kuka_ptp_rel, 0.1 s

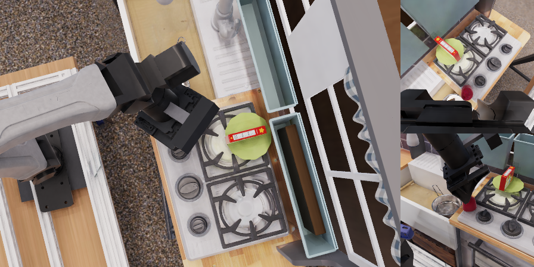R joints 15 84 52 -44 26 59, 271 29 57, 32 -37 -87, -75 -67 1, 57. Camera 306 -71 894, 2 6 -100, 97 -23 0

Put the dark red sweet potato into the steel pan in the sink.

PTP_REL {A1 -0.17, A2 0.30, A3 -0.23, A4 0.67, A5 0.04, A6 -0.02}
GRIP(59.4)
